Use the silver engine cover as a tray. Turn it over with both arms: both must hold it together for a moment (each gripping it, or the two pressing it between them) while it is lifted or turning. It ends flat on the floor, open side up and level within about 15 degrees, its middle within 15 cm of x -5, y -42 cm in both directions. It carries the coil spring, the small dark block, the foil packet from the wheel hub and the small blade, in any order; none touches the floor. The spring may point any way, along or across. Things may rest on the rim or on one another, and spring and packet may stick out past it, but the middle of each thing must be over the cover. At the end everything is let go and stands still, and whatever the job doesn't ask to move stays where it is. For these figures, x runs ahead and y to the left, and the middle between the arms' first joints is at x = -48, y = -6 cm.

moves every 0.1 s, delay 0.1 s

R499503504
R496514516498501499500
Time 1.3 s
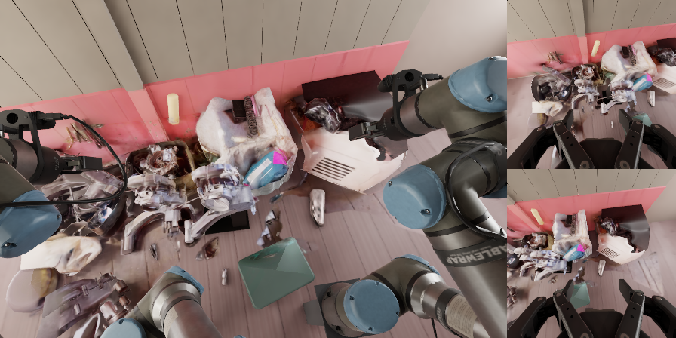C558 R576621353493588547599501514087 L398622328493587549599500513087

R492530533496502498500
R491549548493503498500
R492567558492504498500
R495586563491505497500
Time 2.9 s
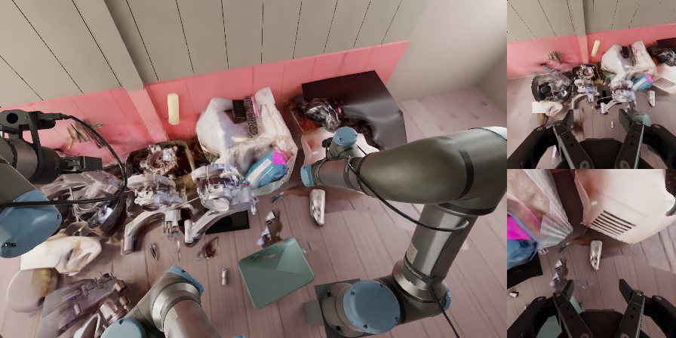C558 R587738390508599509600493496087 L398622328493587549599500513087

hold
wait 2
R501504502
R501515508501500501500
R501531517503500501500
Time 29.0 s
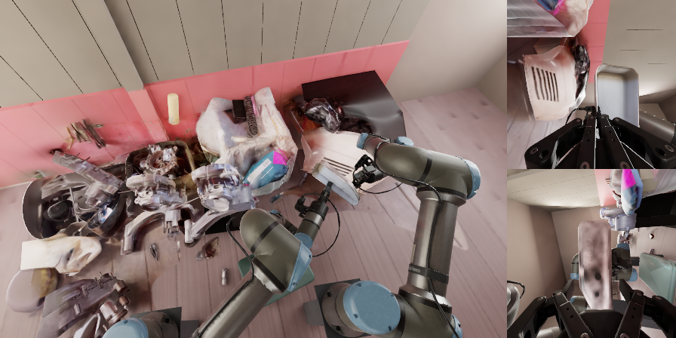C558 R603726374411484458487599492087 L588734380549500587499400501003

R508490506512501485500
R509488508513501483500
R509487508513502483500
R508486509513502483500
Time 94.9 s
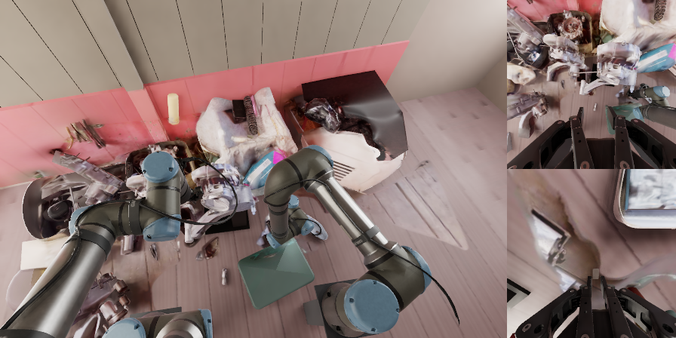C558 R535841352487597478587500450020 L444690334495599516595500531051

R500501500
hold
hold
hold
R500501500
hold
hold
hold
R500501500
hold
hold
hold
hold
R500501500
hold
hold
hold
R500501500
hold
hold
hold
R500501500
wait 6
R500500500500500500480
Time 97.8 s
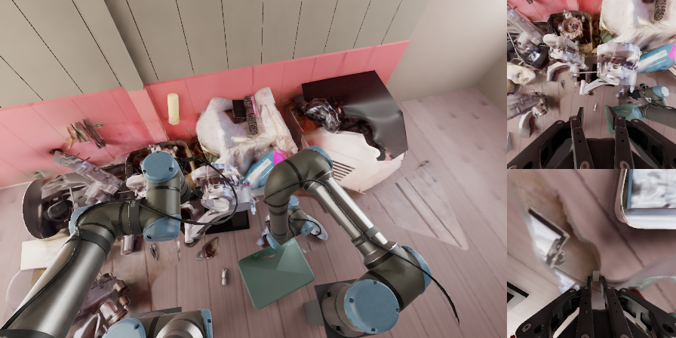C558 R535842352487597478587500450020 L444690334495599516595500531051

R500500500500500500480
R500500500500500500480
R500500500500500500489
R500500500500500500489
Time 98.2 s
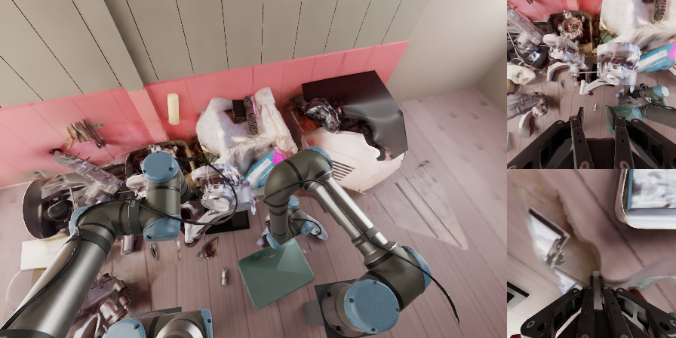C558 R535842352487597478587500450011 L444690334495599516595500531051

R500500500500500500489
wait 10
R500494500
R500487500
R504477502500497500490
R507471506500494500490
R518466512500488500490
R525464517500485501490
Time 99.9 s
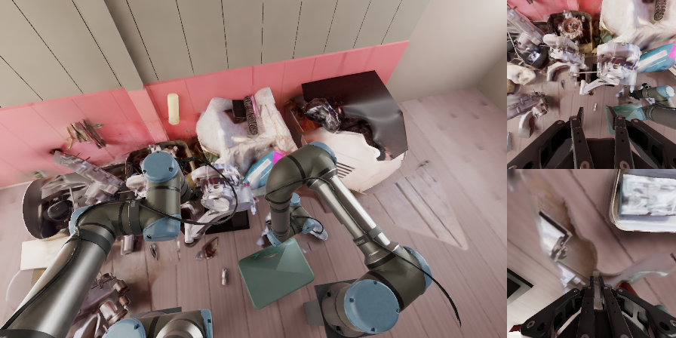C558 R537834353488596476589500454011 L444690334495599516595500531051

R535464522501482501490
R538465524501481501490
R541467524501480500490
R540467524500480501490
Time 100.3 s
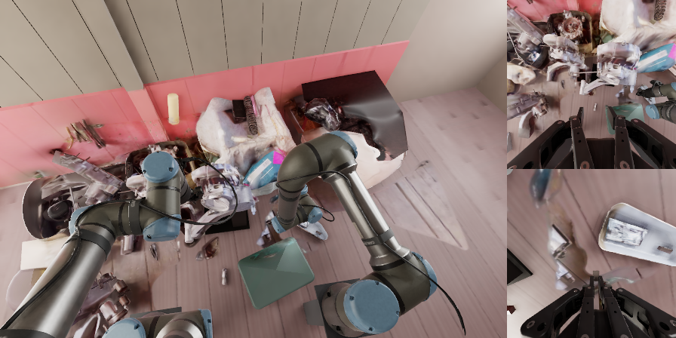C558 R550822360493597475597500475011 L444690334495599516595500531051

R535471521500483501490
R529474519500486501490
R515485511501492500490
R506492506501496500490
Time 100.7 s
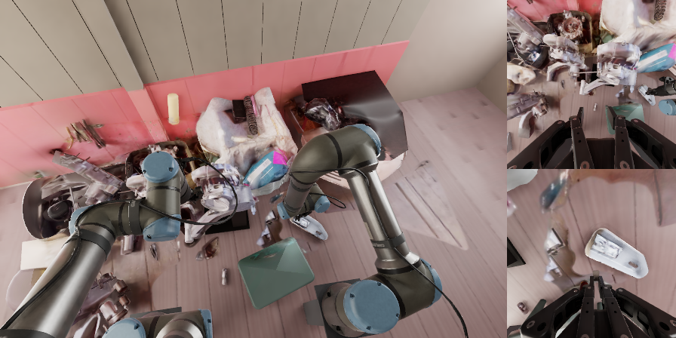C558 R562813366498596473600501495011 L444690334495599516595500531051

R499498501
R499499501
R499499501
R498499502
R498499502
R499499501
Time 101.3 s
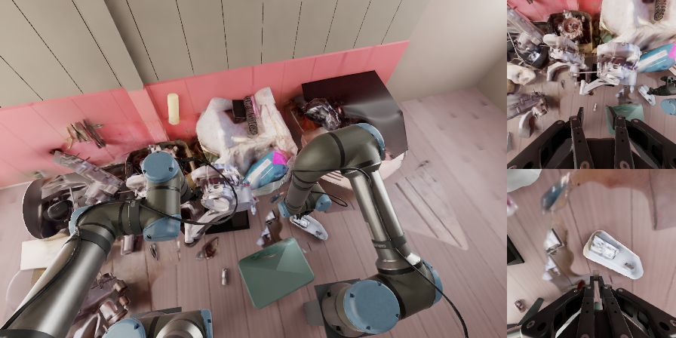C558 R563812367498597474600501497011 L444690334495599516595500531051

hold
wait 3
R507505499500499500490
R527517496500494500490
R552532490500489499490
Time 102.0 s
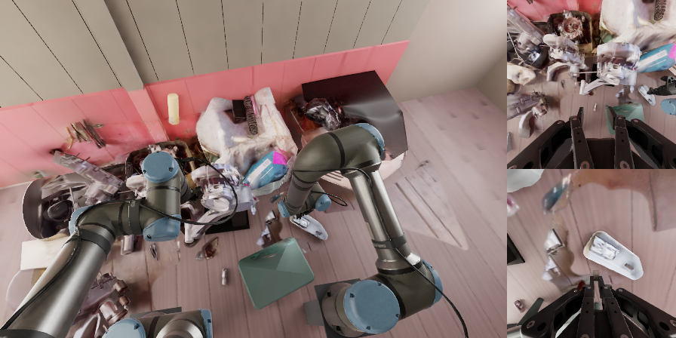C558 R564812367498597474600501499011 L444690334495599516595500531051

R569542483500486499490
R566541480500486499490
R547529483499490499490
R523515490499495499490
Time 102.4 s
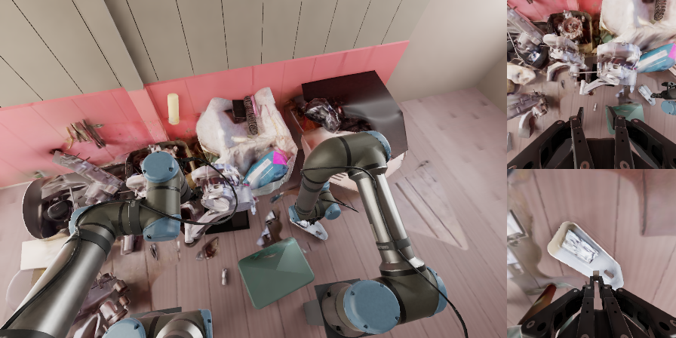C558 R585825363504597475599500515011 L444690334495599516595500531051

R507505495
R503502497
R502501497
R502501497
R502501497
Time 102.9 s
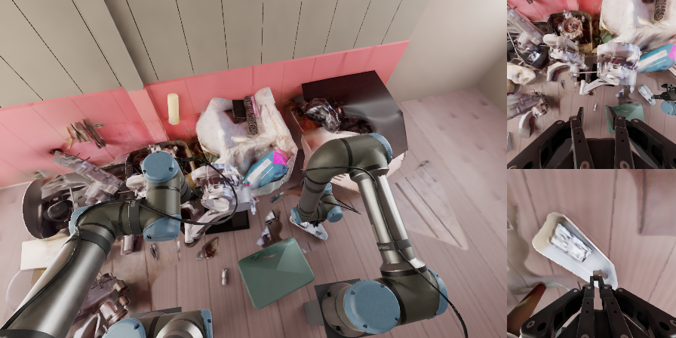C558 R588827361505597475598500518011 L444690334495599516595500531051

R502501498
R501501499
hold
hold
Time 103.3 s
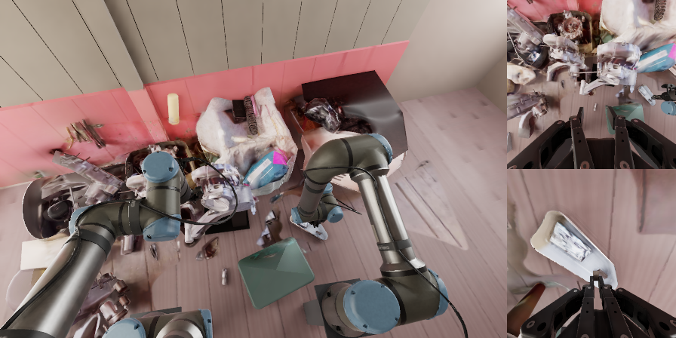C558 R589828361505597474598500518011 L444690334495599516595500531051

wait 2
R500504500
R500508499
R500511499
R500510499
R500507500
R500506500
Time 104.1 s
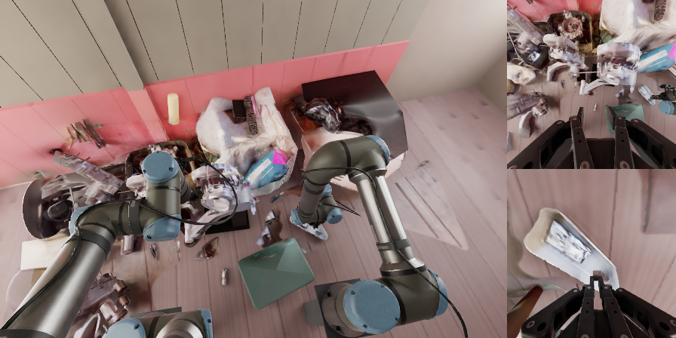C558 R589831360505596474598500518011 L444690334495599516595500531051

R500506500500499500490
R500508500
R500507500
R499506501
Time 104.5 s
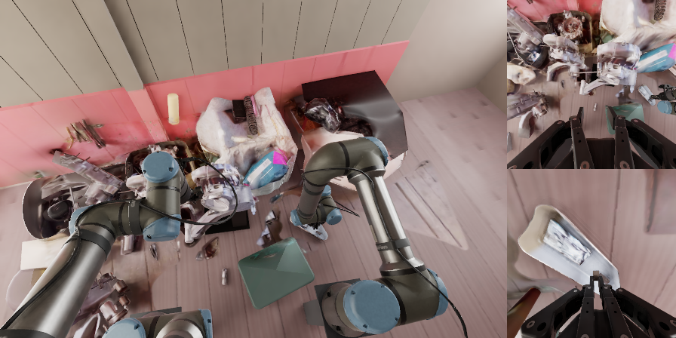C558 R589833360505596474598500518011 L444690334495599516595500531051

R499505500
R499505501
R499504500
R499504501
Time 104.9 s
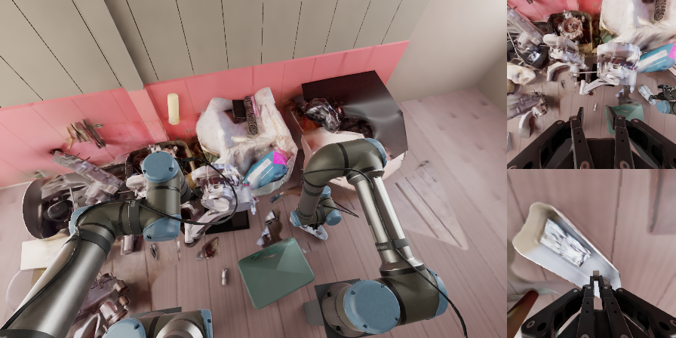C558 R589835360505596474598500518011 L444690334495599516595500531051

R499504500
R499504501
R499503501
R499503501
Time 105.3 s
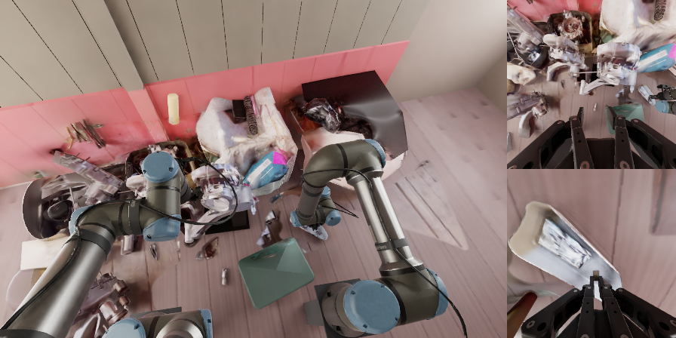C558 R589837360505596474598500518011 L444690334495599516595500531051

R499503501
R499503501
R499502501
R499502500
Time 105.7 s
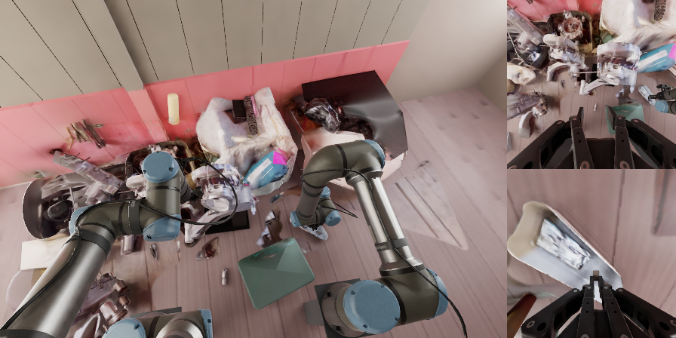C558 R589838360505596474598500518011 L444690334495599516595500531051

R499503500
R499503501
R499503501
R499502501
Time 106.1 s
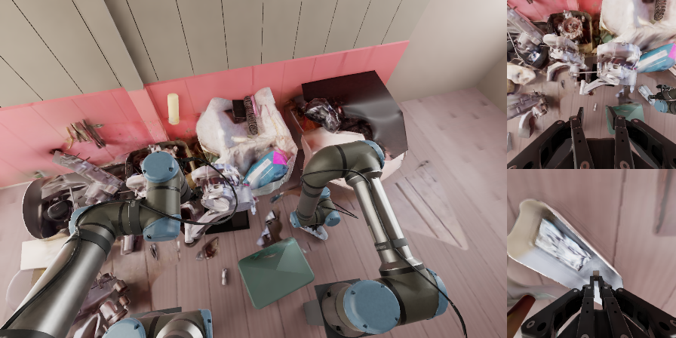C558 R589839360505596474598500518011 L444690334495599516595500531051

R499502500
hold
hold
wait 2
R499500501501499500514
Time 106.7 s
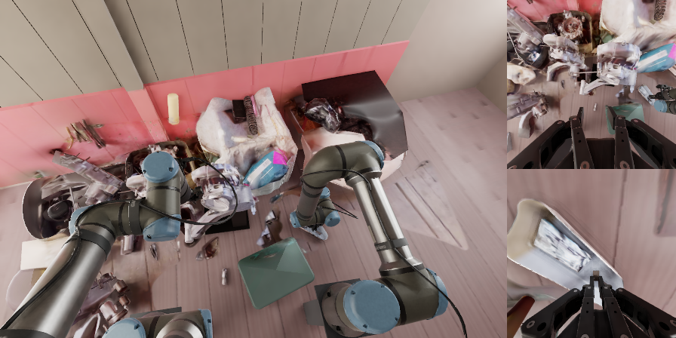C558 R589839360505596474598500518011 L444690334495599516595500531051

R499500500500499500509
R500500500500499500509
hold
hold
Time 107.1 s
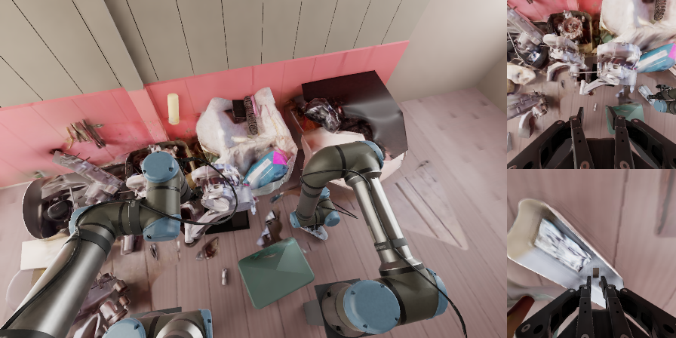C558 R589839360505596474598500519021 L444690334495599516595500531051

hold
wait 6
R500492500
R500483500
R500469501
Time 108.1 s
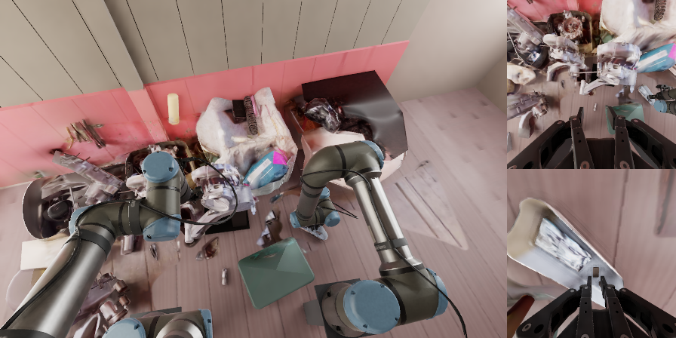C558 R589838360505596474598500519020 L444690334495599516595500531051

R499461502
R496449507500500501538
R493442511500500501538
R489437517501500501538
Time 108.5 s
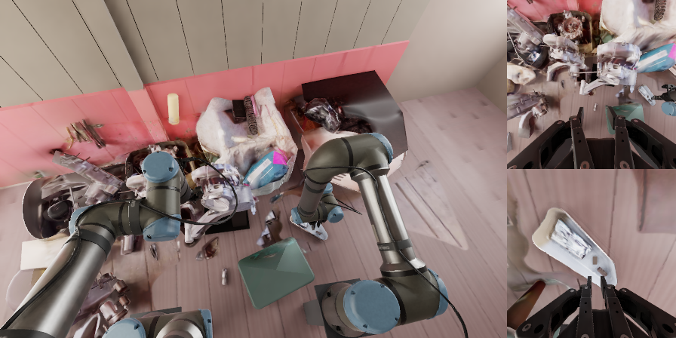C558 R588823361505596474598500519026 L444690334495599516595500531051

R487437519501500500526
R484438523501500500513
R483439524
R482440525501500500500
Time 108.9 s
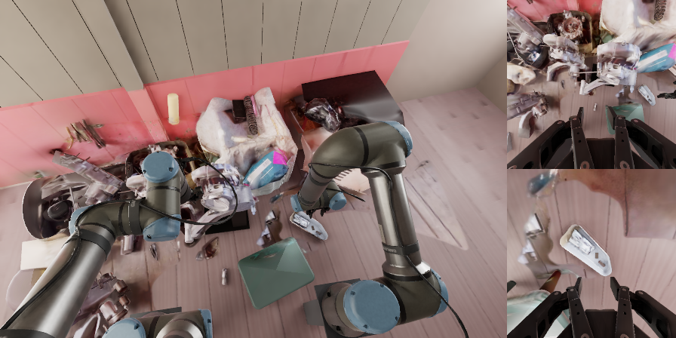C558 R584801367505597475598500519058 L444690334495599516595500531051

R482441526
R480443527502500500500
R479443529
R478443530
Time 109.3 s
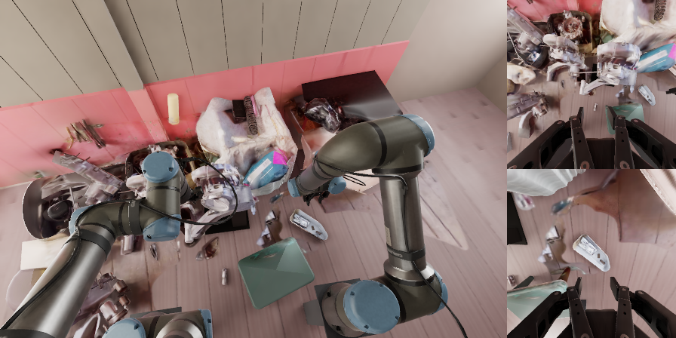C558 R578780376505597476598500519058 L444690334495599516595500531051

R478443531501500501500
R477445531
R476446531502500500500
R475447533
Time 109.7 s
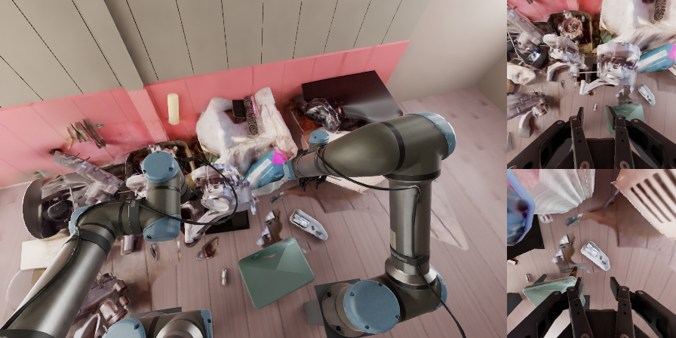C558 R570760387504597477598500519058 L444690334495599516595500531051

R475447533
R475448534
R474448534501500501500
R472449536
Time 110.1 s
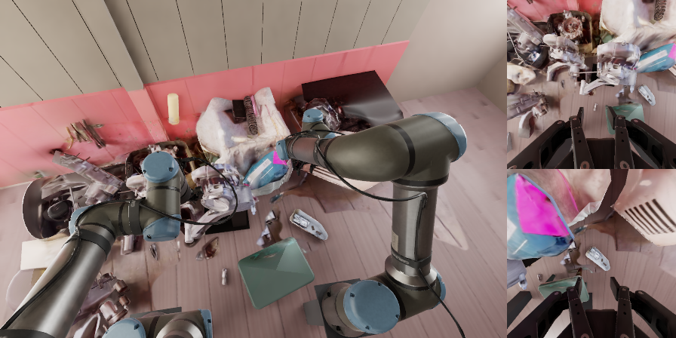C558 R562742399505597478598499519058 L444690334495599516595500531051

R471449537502500501500
R470451538
R470453537
R468455539
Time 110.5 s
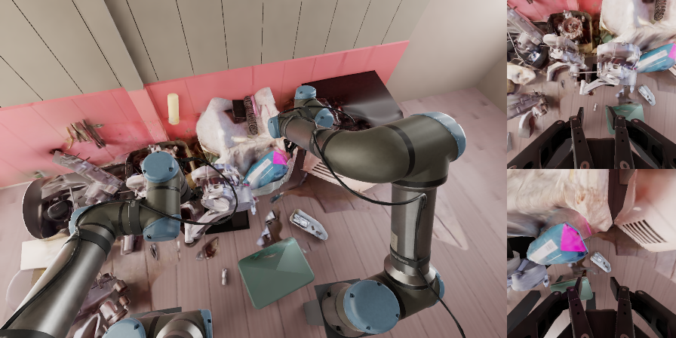C558 R552724412504598480598500519058 L444690334495599516595500531051

R468459538501500500500
R471466534
R475472528
R486485515
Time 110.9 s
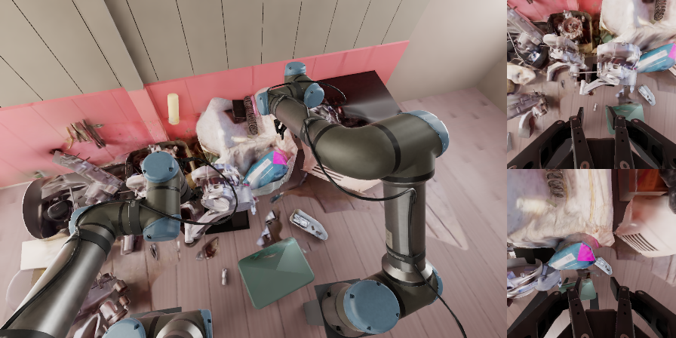C558 R541710425504598481598500519058 L444690334495599516595500531051

R493494506
hold
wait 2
R495505510502500500500
R483516536508500500500
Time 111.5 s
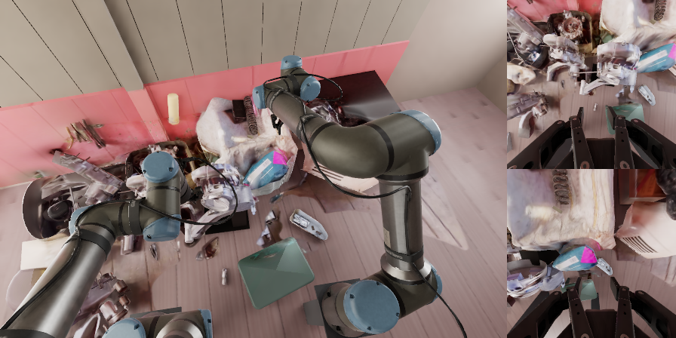C558 R538707428504598481598500519058 L444690334495599516595500531051

R465531571515500501500
R449544599522500503500
R439554612526500504500
R435557611529501505500
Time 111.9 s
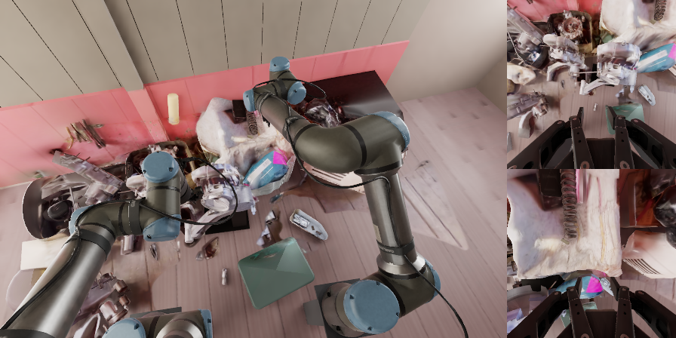C558 R525719454502600501598498519058 L444690334495599516595500531051

R437556599528501505500
R445549580525502506500
R458539558520501505500
R474525534513501504500
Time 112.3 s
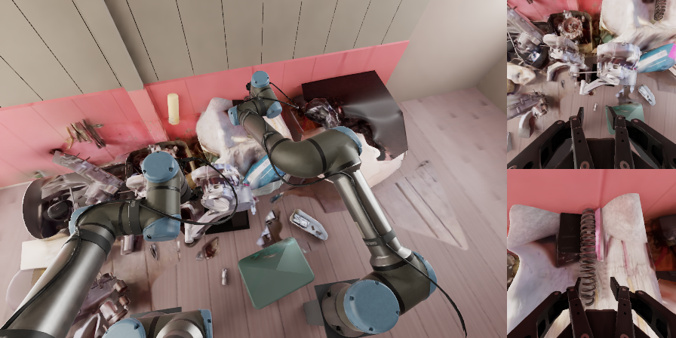C558 R503738488495594534599499517058 L444690334495599516595500531051

R488511515506500501500
R497502503
hold
hold
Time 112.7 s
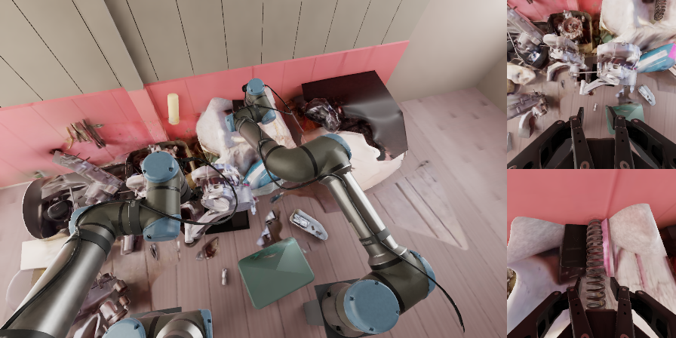C558 R499743494493591541599500516058 L444690334495599516595500531051

R500498501
R500498501
R500498501
hold
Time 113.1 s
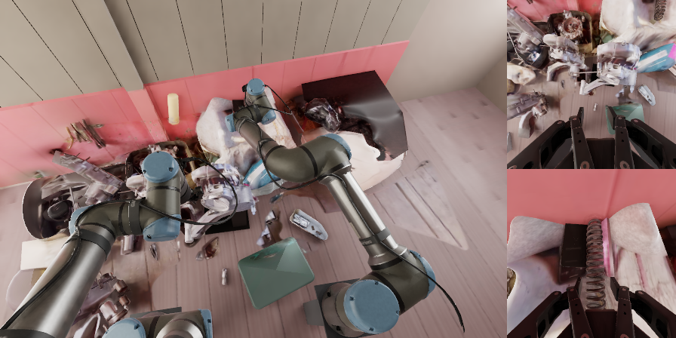C558 R499743494493591541599500516058 L444690334495599516595500531051

hold
R500503499
R500507498
R500507498
R500508498
R501510498
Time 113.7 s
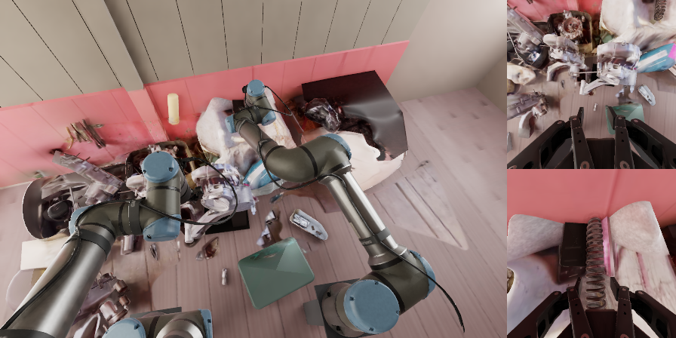C558 R499744494493591542599500516058 L444690334495599516595500531051

R501510498
R501511498
R500511499
R500511499
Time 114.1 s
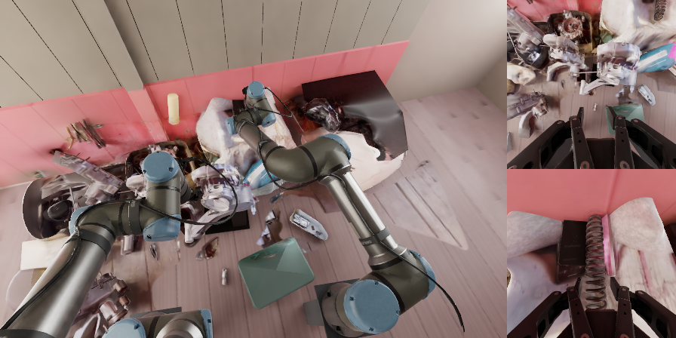C558 R499747494493591542599500516058 L444690334495599516595500531051

R500510500
R500509499
R500509499
R500507499
